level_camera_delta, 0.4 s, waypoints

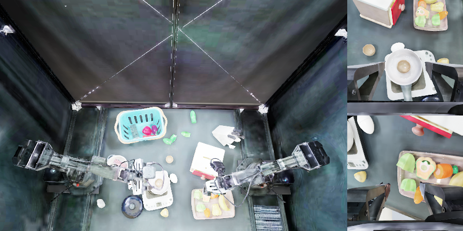R 211 1120 96, -38 92 -14, 92 39 8, 45. L -62 1044 146, 62 78 2, 9 -4 -100, 62. Camera 1252, 3 91 41, 100 -4 0

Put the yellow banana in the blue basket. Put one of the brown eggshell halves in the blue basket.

R584540504509508475499 L479507515499481528500
